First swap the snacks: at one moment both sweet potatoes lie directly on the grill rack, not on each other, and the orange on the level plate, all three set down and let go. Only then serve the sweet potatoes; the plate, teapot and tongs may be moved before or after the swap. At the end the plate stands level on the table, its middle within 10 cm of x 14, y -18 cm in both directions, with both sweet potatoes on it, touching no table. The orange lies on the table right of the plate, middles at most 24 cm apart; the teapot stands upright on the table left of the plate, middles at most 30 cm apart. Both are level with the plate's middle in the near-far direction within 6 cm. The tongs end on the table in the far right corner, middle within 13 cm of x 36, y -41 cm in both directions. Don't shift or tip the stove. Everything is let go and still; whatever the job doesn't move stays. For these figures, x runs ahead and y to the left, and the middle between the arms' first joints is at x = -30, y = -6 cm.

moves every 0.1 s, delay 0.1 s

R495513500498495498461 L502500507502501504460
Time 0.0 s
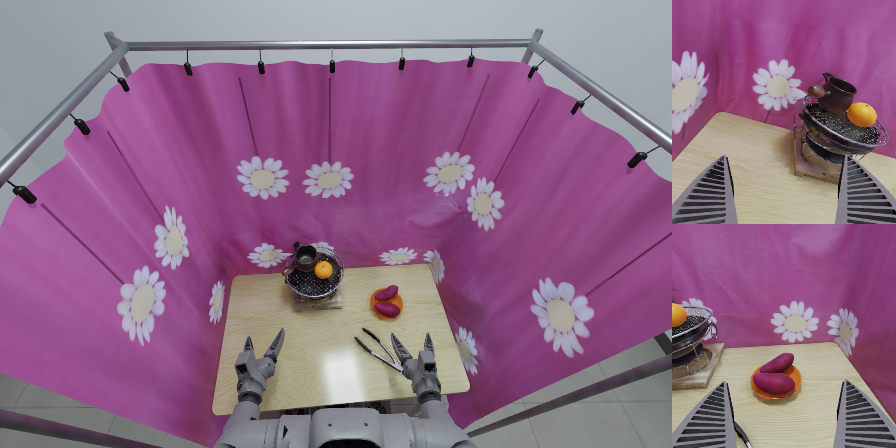C549 R573773355498541591600499503119e554726195 L443773355502540592595471511119e456726192

R490525500495489496461 L505500513503503509460
R488534499492482493479 L508499521506504516468e460516508
R486535500490478492500 L510497526508506522494e454520513
R486533499488476492500 L513497525508507525500
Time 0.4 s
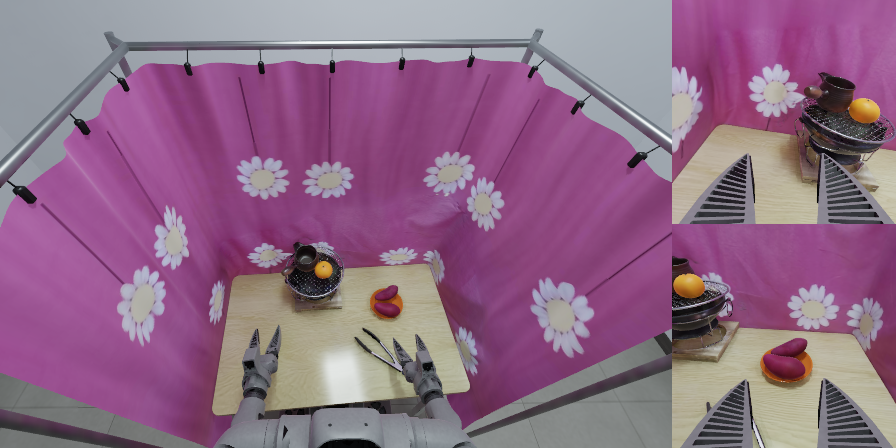C549 R570786354483551584597492525078e566733200 L444775361498535594599491505070e448731195

R487530498487475493500 L511496524508506525500
R489528497487476493500 L510496523508505525500
R491527497487476494500 L510496523507505525500
R492528495486477495500 L510496522506504526500
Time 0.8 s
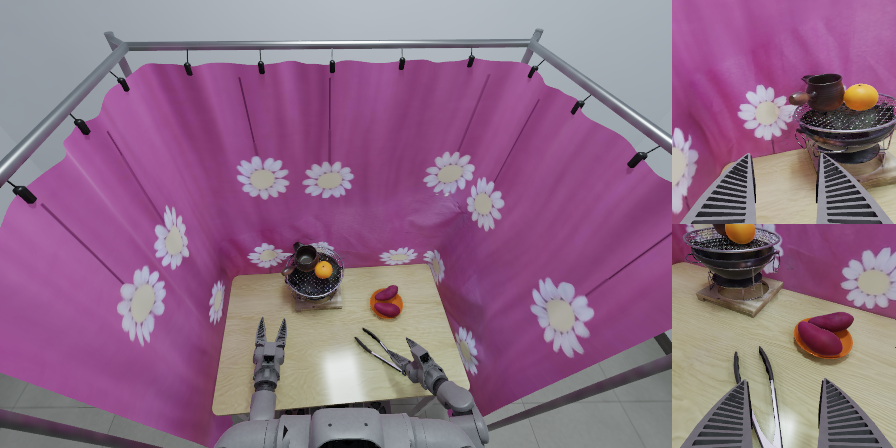C549 R564798351462568563582492557078e590743213 L447774370494525597596527499070e437739203

R494529494486477495500 L509495522505503526500
R494527498490482496500 L508498521503502526500
R492525502493487497500 L506498520503502526500
R494513503497493499500 L505497520502502526500
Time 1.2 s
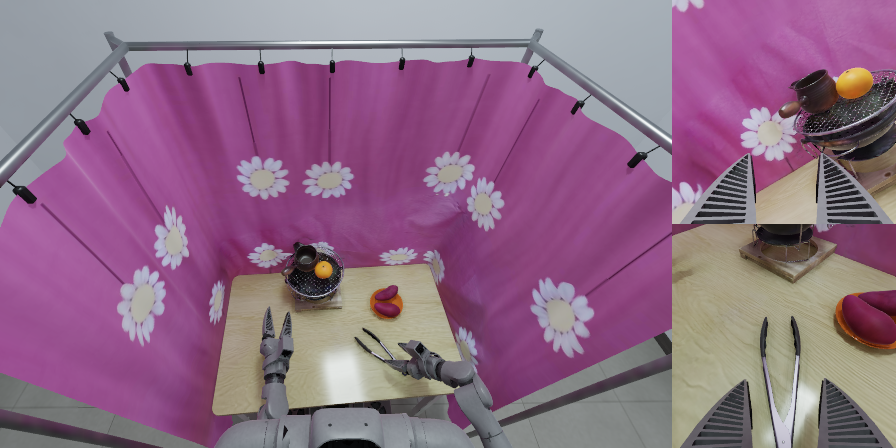C549 R562809349454578542566499575078e607744228 L450773377490518598582557498070e432747212

R499501505 L506497520501502526500
R499498502 L505497521499501526500
R499499501 L505497521498501525500
L504496521498501524500
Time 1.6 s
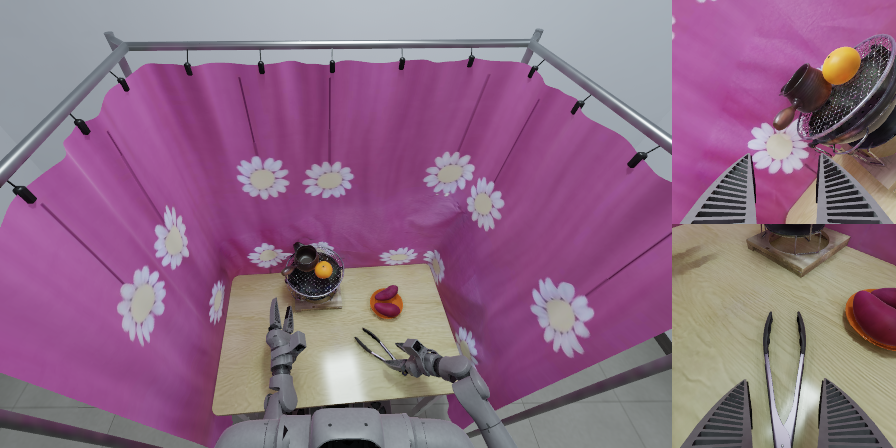C549 R561811350453579539563499578078e610745233 L452771386486514598552585495070e428755225

R498499500 L504495520498501524500
L504495520497501522500
L504494520497502521500
L504493522496502520500
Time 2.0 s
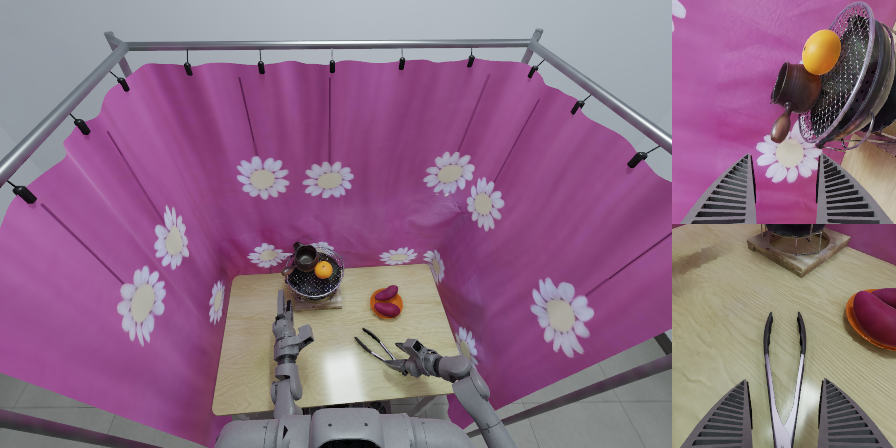C549 R561811350452579539563500578078e610745233 L454770393485514598523597490070e426760238

L504493522495502520500
L502493524496501516500
L501495525497501512500
L503497516499502507500
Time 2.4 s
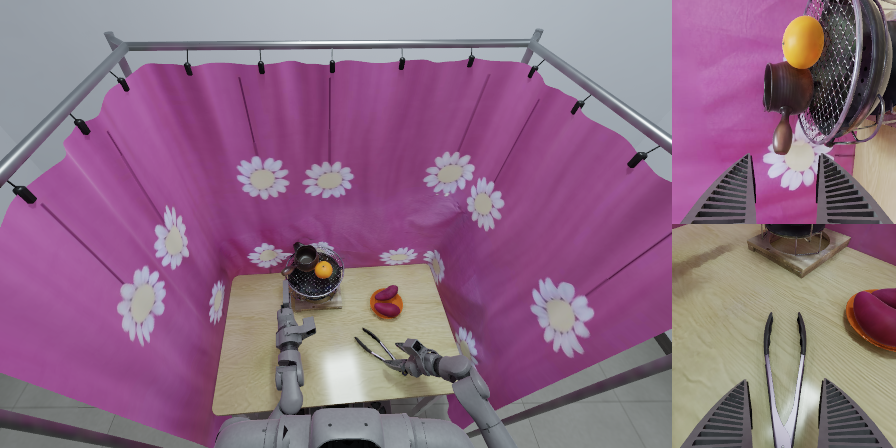C549 R561811350452579539563499578078e610745233 L454768401483518597500598482070e424762249

L503497507
L501499502
hold
hold
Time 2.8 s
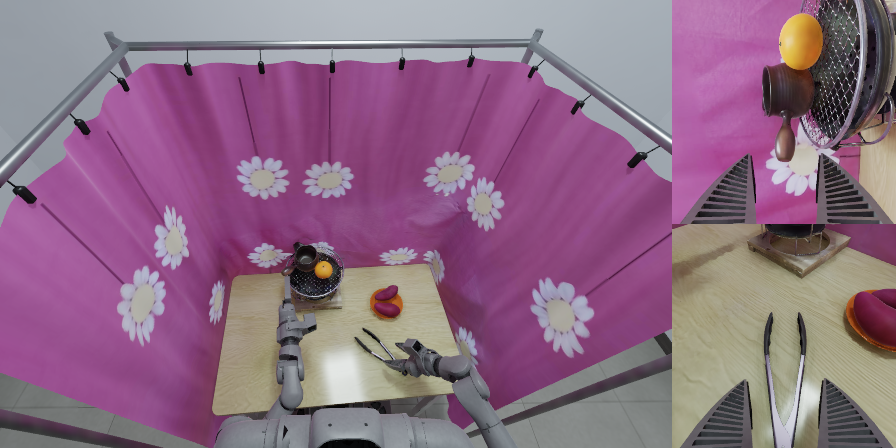C549 R561811350452579539563499578078e609745234 L455768403484517597497598482070e424763254

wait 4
R493511506 L498503517
R485523511500501500500 L496507534
R486527517500502499500 L495506543
R489526519501503499500 L495504545
R495520517 L496501536
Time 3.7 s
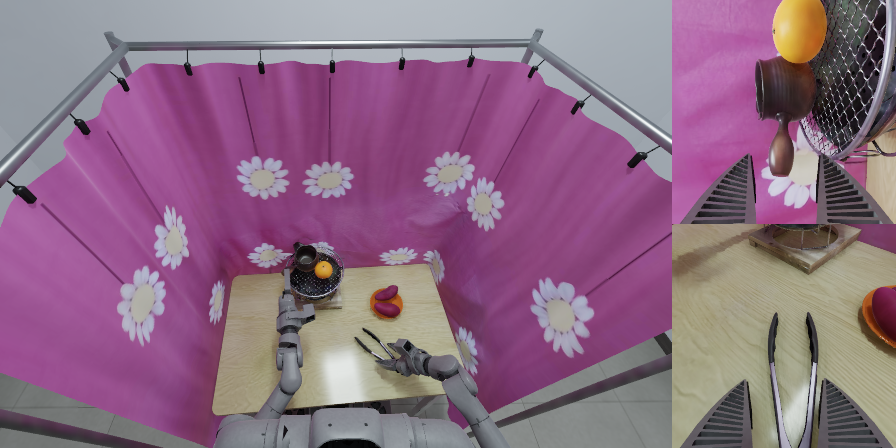C549 R553819353452579539563501577078e608748237 L452771416483517597497598482070e424764261

R497515512 L498499526
R500507508 L500500513
R502502504 L500499504
R503501502 L501500500
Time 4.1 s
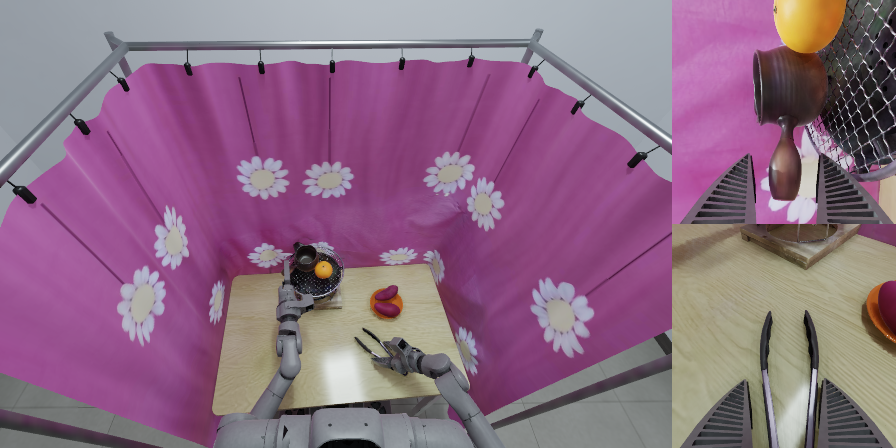C549 R551824357452578540564500576078e606751239 L451771424483517597496598482070e425764269

R503502502
R503502502
R503502501
hold
hold
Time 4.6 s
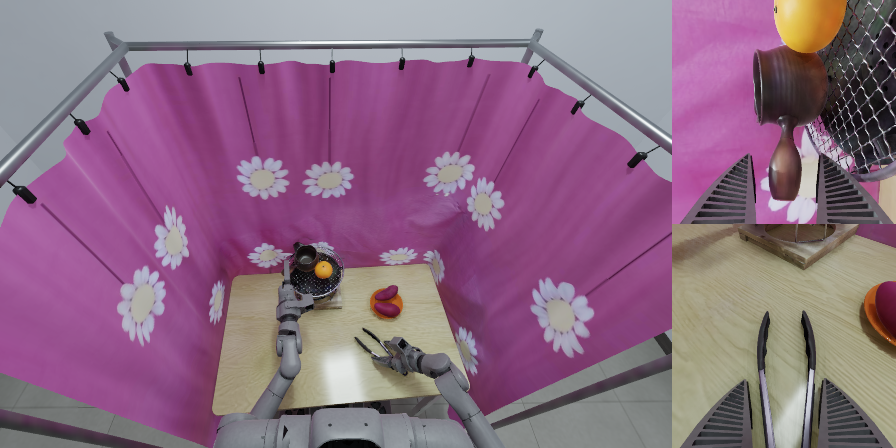C549 R552824357453578540565500576078e606751240 L451771424483517597497598482070e425764269

hold
hold
R500500499500500499460 L500500500501500500460
R500500500500500500460 L500499500501500500460
R500499500499500500460 L500501500500500500460
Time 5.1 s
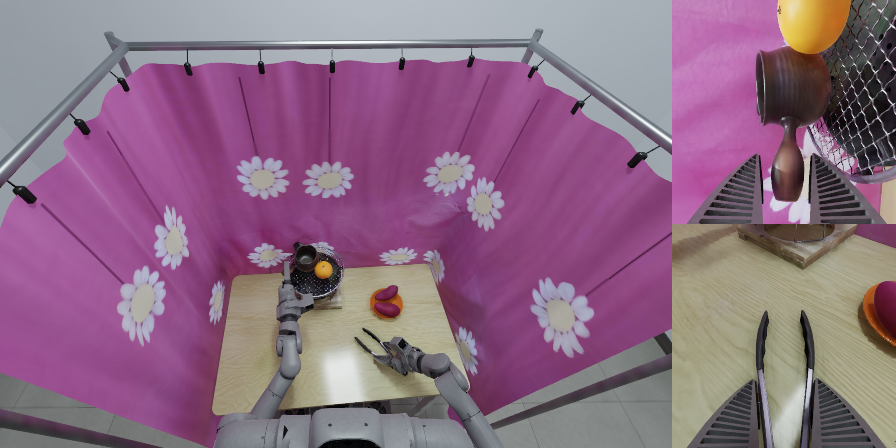C549 R552824357453579541565499576035e606751240 L451770424484516597497599484035e425765269

R500499499499500500465 L500501499500500500465
R499499500500500500473 L500500500500500500466
R499499500500499500477 L500499500500500500466
R499498500500500500478 L500488500
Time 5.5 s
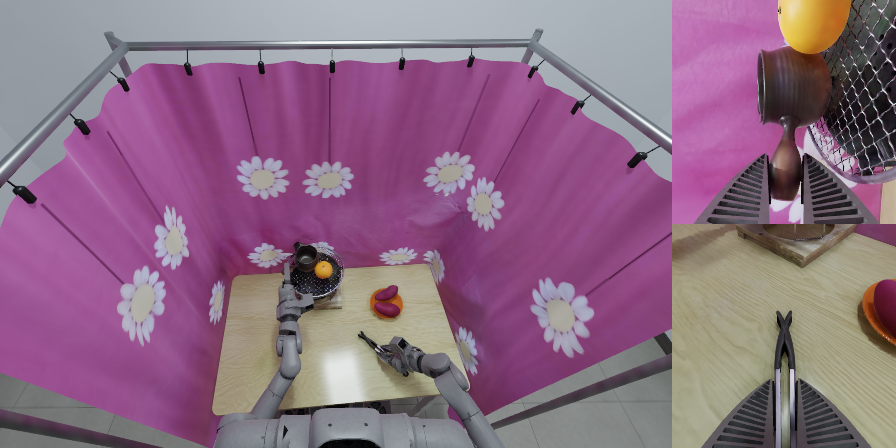C549 R552825357454579540565499576023e606751240 L451770424484516597497599484035e425764268

R499497500500500500478 L500477500
R499487500 L494469482500502500490
R501478500 L488464465501503500490
R508465510503504502490 L484478448499504501490
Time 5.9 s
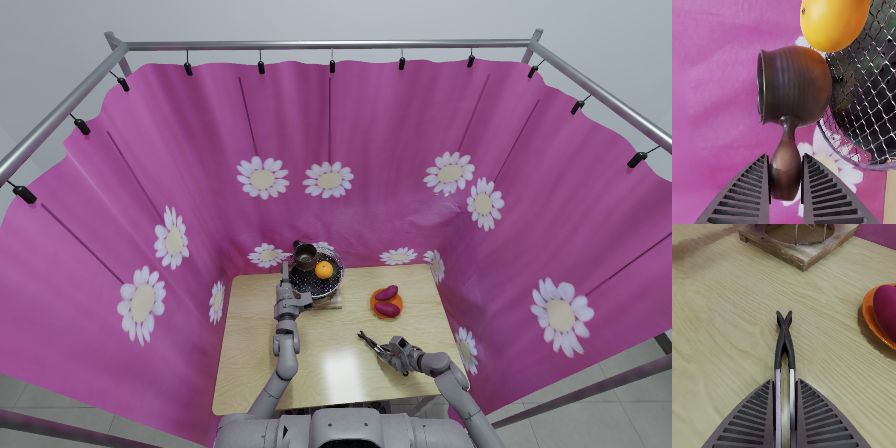C549 R552821357454579540565499576023e606751240 L450763420485517597498598482035e422763265

R515458519505507504490 L485491441498505501490
R524466532506511506490 L486500439497505500490
R531476542506513506490 L489502439497505500490
R537482551506515506490 L491508441497504501490
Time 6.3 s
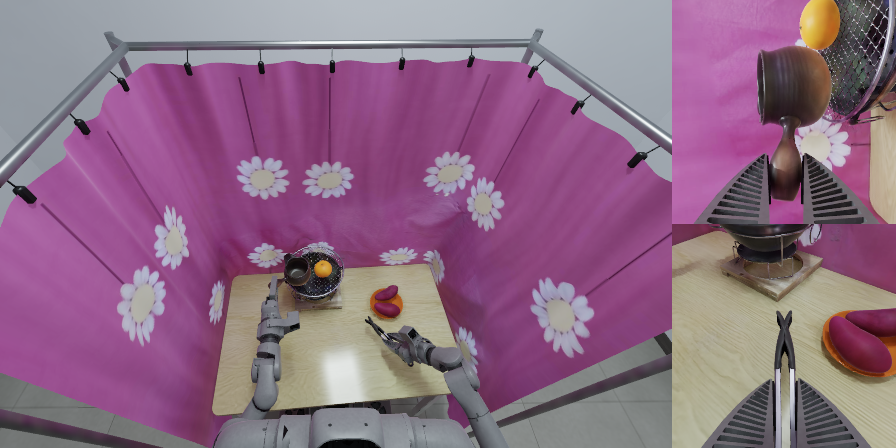C549 R559807367454573550573499568023e604753242 L443758398490519598498598480035e410753244

R539483555505516506490 L493513442497503501490
R541488555503518505490 L497526443496501500490
R542492555501518504490 L500535444496501499490
R540498554498517502490 L506549457496499499490
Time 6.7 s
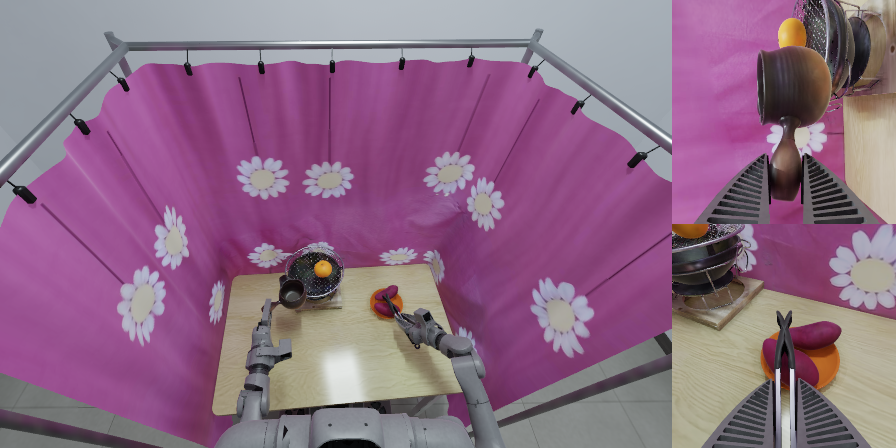C549 R577803389464568564588502547023e598760255 L441766374493523597497597477035e406738221

R539503553497516500490 L511560468496498500490
R539508552495516498490 L512557485498496500490
R540513550494515497490 L511550497499495501490
R537517546494513497490 L510542504500496501490
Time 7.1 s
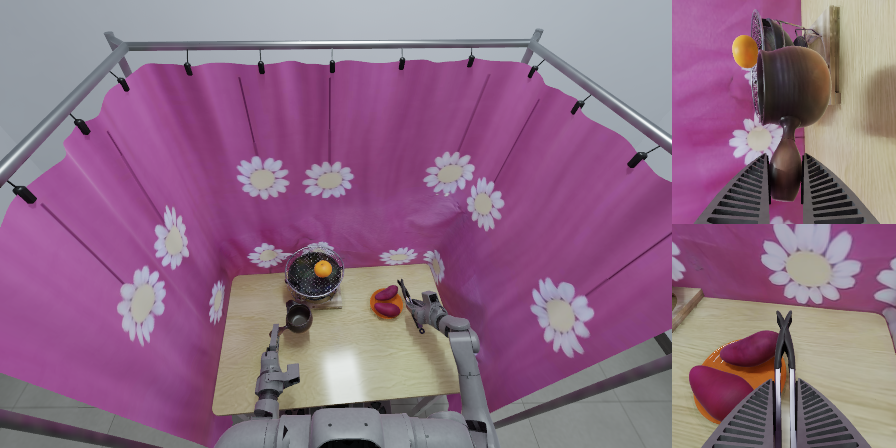C549 R591809408479573565596503527023e593762275 L448791364491529595499596470035e413739216

R536520543494511496490 L507537505501496501490
R525525530495508496490 L503532504501496501490
R517526520497506497490 L500529504501497500490
R507524510499503498490 L498523504
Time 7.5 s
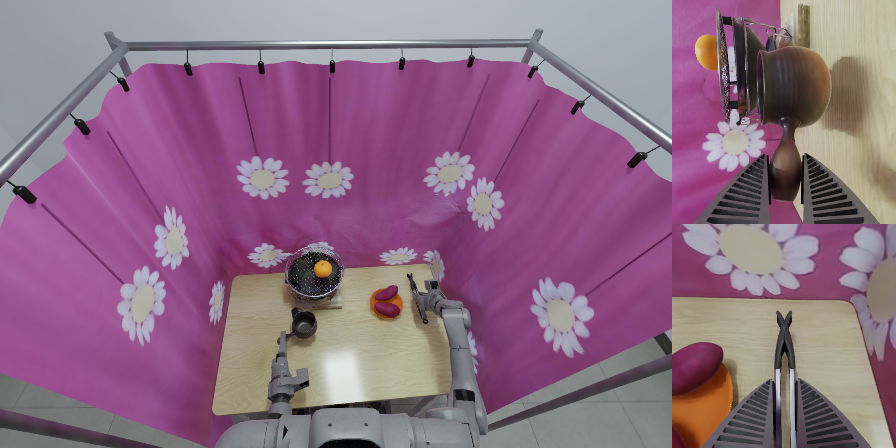C549 R601818419489579561599501516023e590761290 L451805365487530595500595470035e421747218

R503518505 L499520503
R501509502e503499498 L501514503
R502504500e506498498 L501510503
R504501499 L501504502
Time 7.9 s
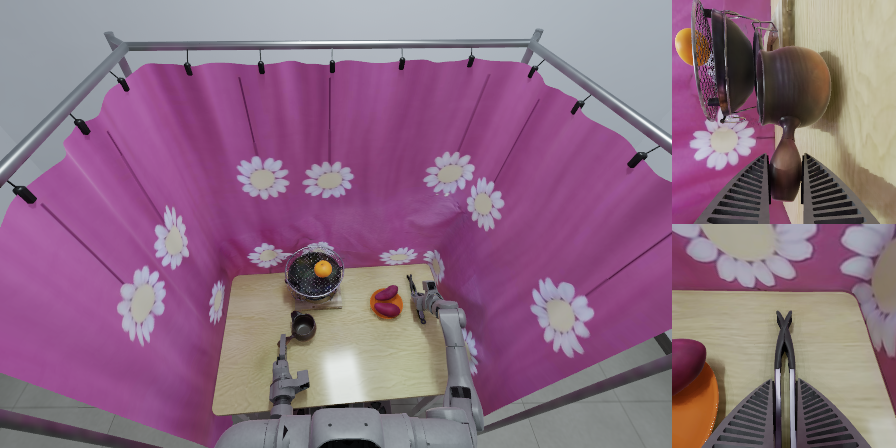C549 R601824421491579561599500515023e589761291 L450813365486529595500596471035e423750221

R503501499 L501502501
hold
hold
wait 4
R500500500500500500540 L501501499500500500540
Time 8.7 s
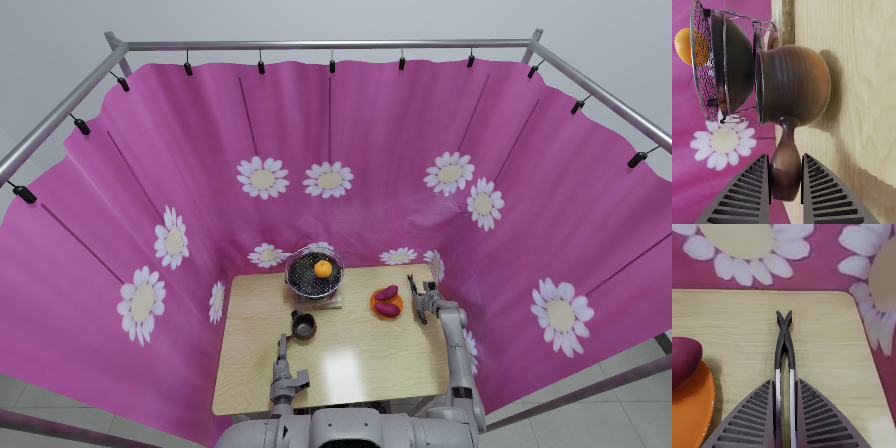C549 R602824421492579561599499514023e589761291 L450813366486529595500596471035e423751221

R500500500500500500540 L501501499500500500540
R500499500500500500540 L500500499500500500537
R500499500500500500513 L499498499500500500511
R500486499499497499505 L501494487
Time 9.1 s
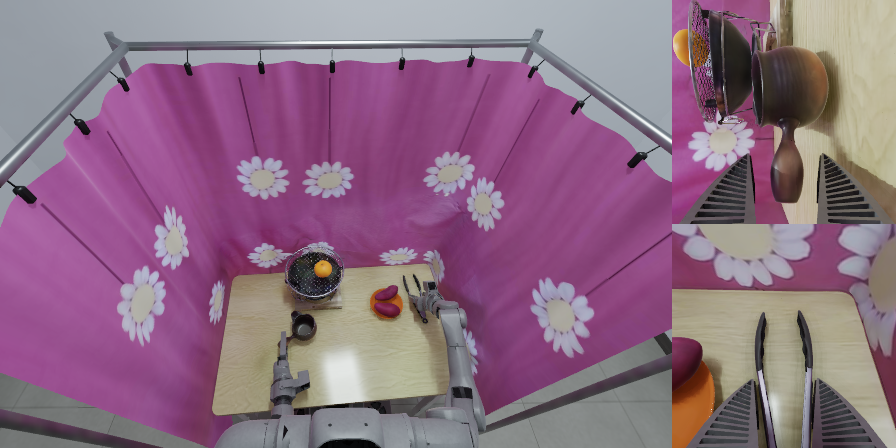C549 R602824421492579561599499514066e591760292 L450814365486529595500596471073e423749220

R499473498497495497500 L503491474
R492468499494488493500 L507483468497500494500
R482470501492481490500 L510476469494501487500
R485474503492480490500 L514472491493501482500
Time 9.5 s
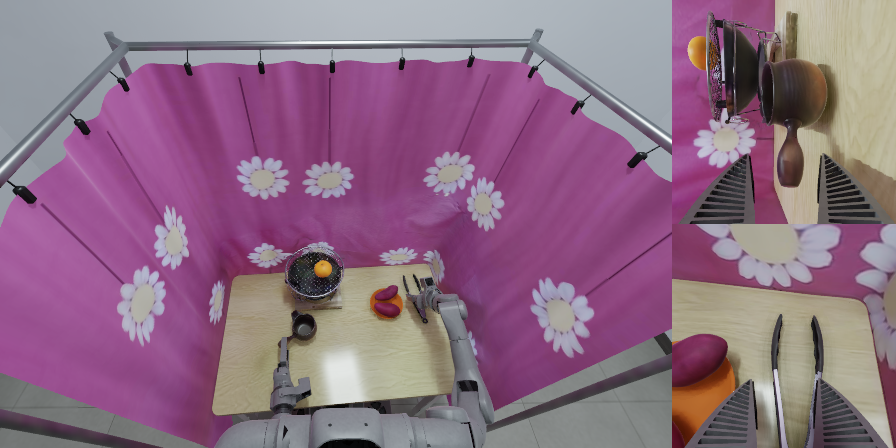C549 R595817418488585552594494532066e598754297 L454808355490533594510594467073e421744215

R488477505493481491500 L520470512492502480500
R490480504493483493500 L519468526492502479500
R490478505494483494500 L518468529492501479500
R490477504494483495500e519461525 L517468531493501479500
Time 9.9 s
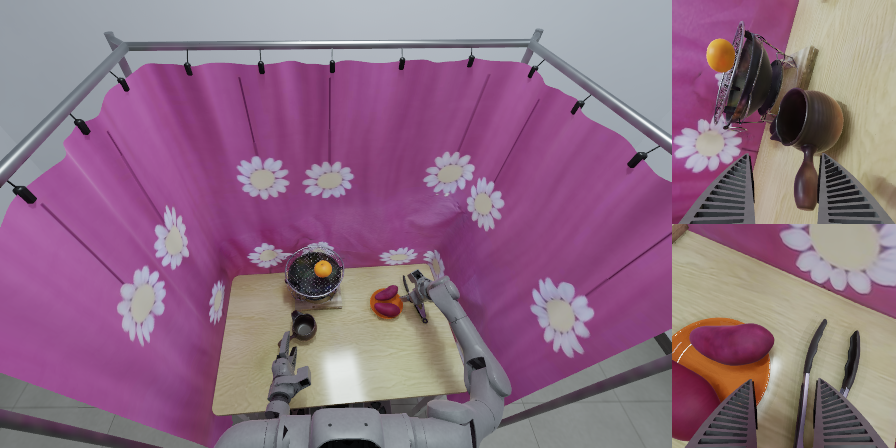C549 R588814416485591538583491555066e607743306 L461800360502546589532584456073e418741214

R491477504495483496500e515462524 L514469532494500478500
R490474503495482498500 L511471533493498479500
R487476500494480498500 L511472534493498479500
R486476496494478500500 L510471537493497478500
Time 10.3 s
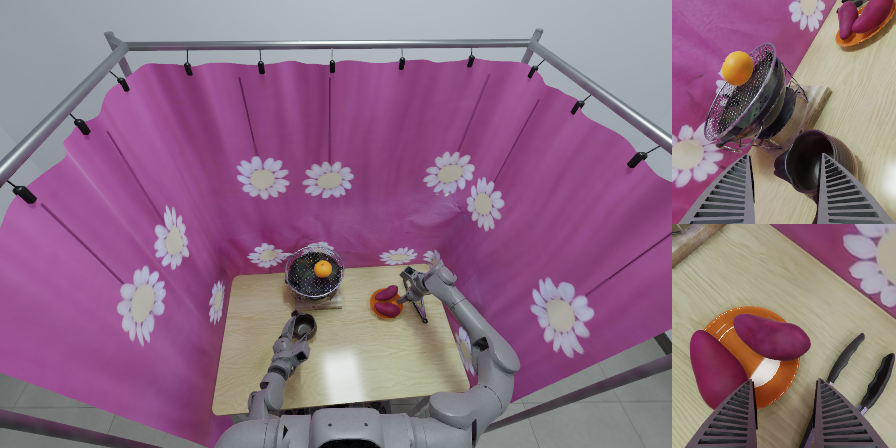C549 R580810411480596519562497579066e612729315 L470790373520553582558561446073e421751226

R484475493494477502500 L510472537493497478500
R484477486495477503500 L511471541493497478500
R482479481495476504500 L512473543493496478500
R486490483496482504500e506482505 L513474548493495478500
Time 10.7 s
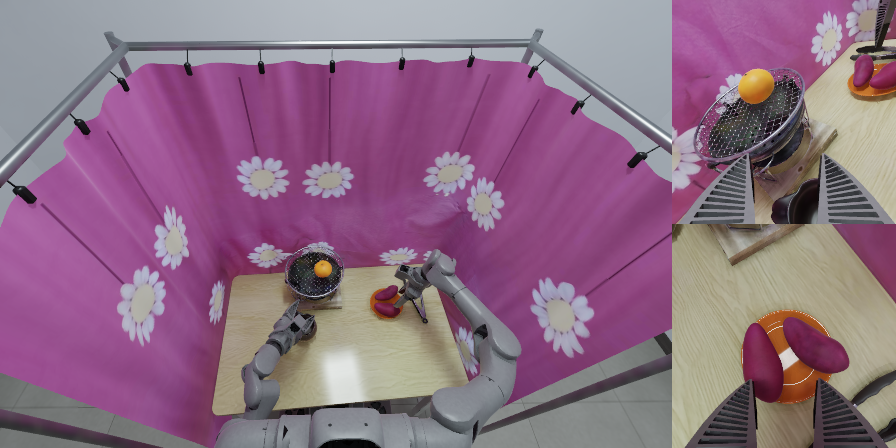C549 R572804403472596501532509594066e613722319 L476781386535554577574534442073e427762246

R489499490498488503500e505485503 L514474550494495478500
R496494502502495501500 L514475552495496481500
R498494505 L515478551496497483500
R500497502 L512486541497497489500
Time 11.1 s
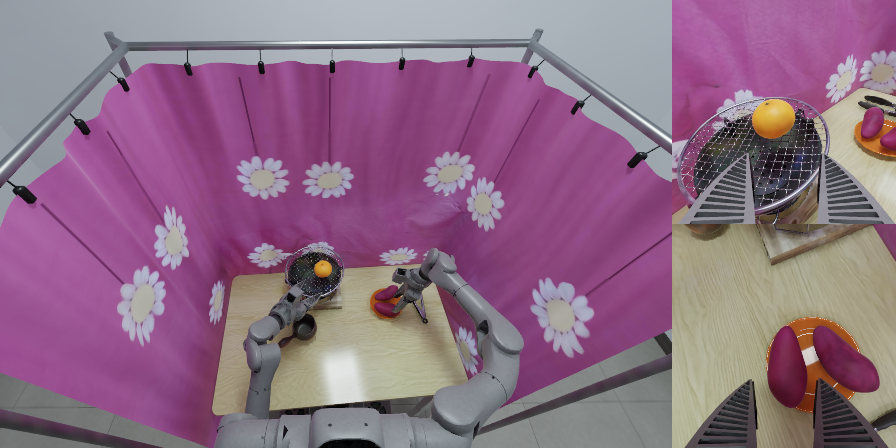C549 R570804400470595496522511597066e614718320 L482774403544550575582511444073e434767267

R500497502e503488503 L510495530498498494500
R500497502e503488503 L506499515
R501491508 L501500505
R499498502
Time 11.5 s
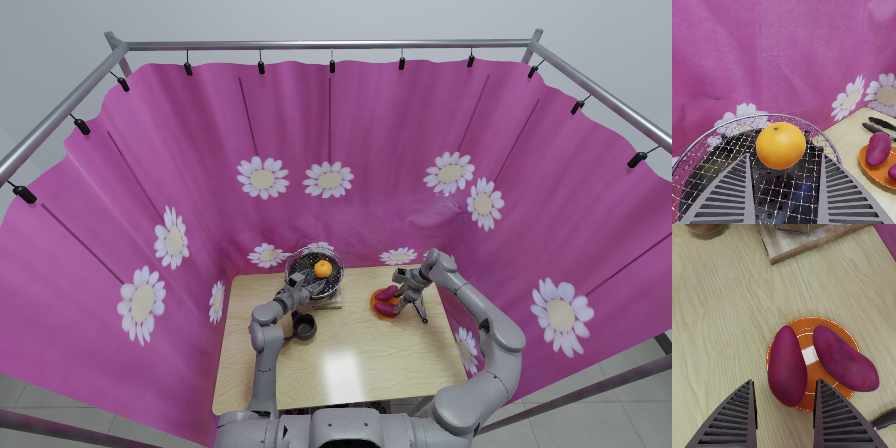C549 R569802401470595498522510597066e615716320 L486772413547548574584503445073e438767279

R501504497
R501503498
hold
hold
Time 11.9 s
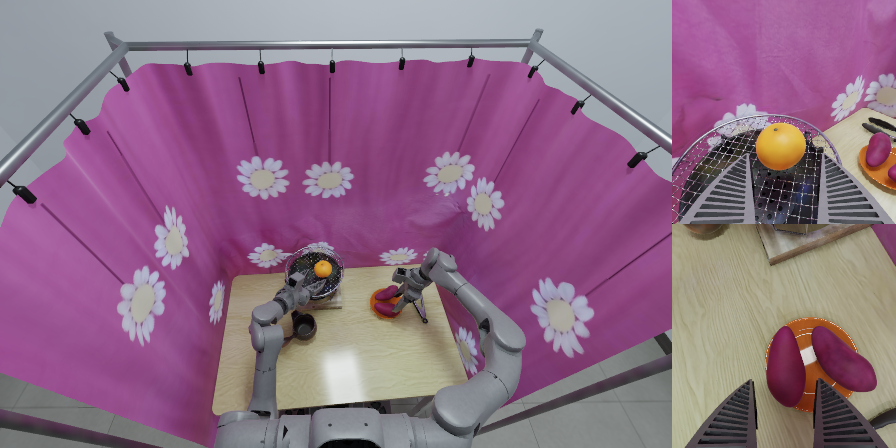C549 R570804400470595497522510597066e615716320 L486772413547548574584503445073e438767279

hold
hold
hold
R498510499499500500509 L505507513500500500534
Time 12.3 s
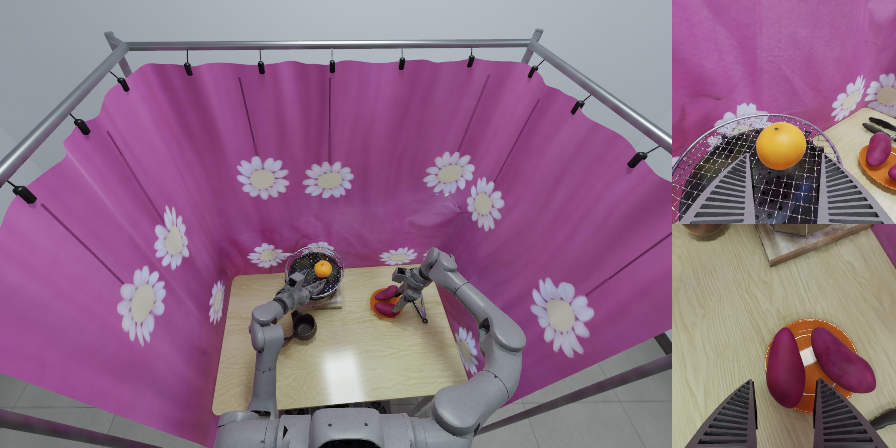C549 R569804401470595497522510597066e615716320 L486772413547548574584503446073e438767279

R495520499499500500509 L511514526500500500534
R489533498500500500506 L517516533501501500521
R486542496 L520516534501501500505
R488537494 L517511527
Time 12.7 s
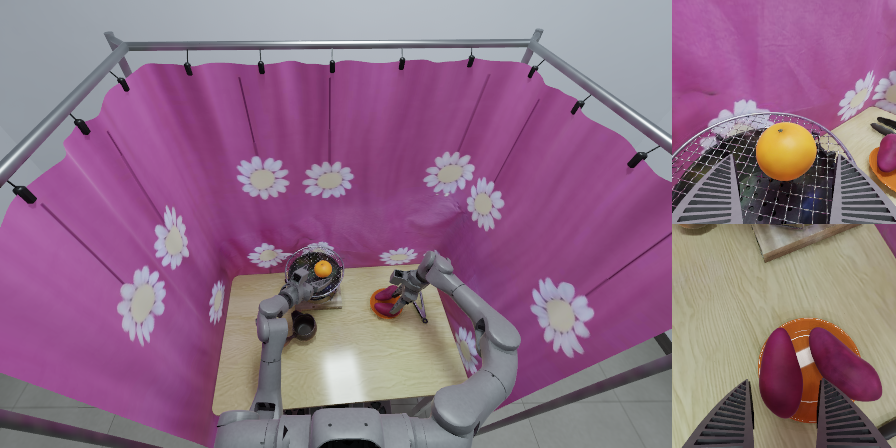C549 R567813402471596498523509597074e613719321 L490780424546549574584502446107e442766284

R490528494e493505504 L514506519
R494515496e497500503 L508501510
R498501503 L504498504
R498497503 L502497501
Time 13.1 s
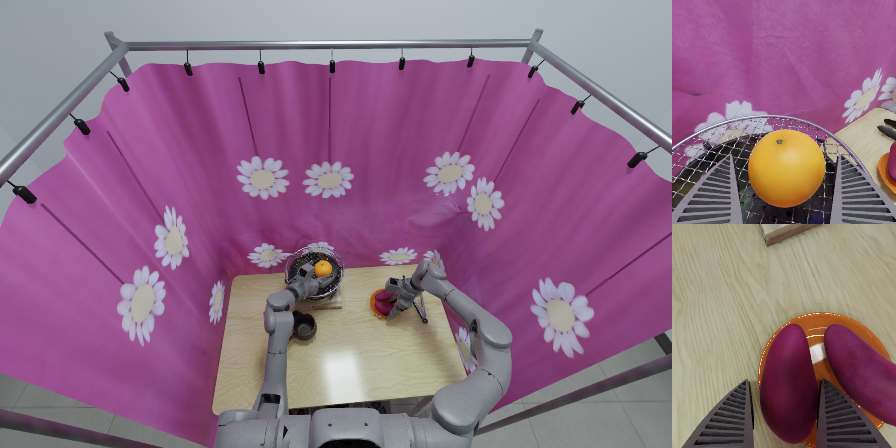C549 R565821400471595496523511597074e611721321 L493782429546548574584502446107e444765288

R499498502 L502497501
R499498502 L501498501
hold
hold
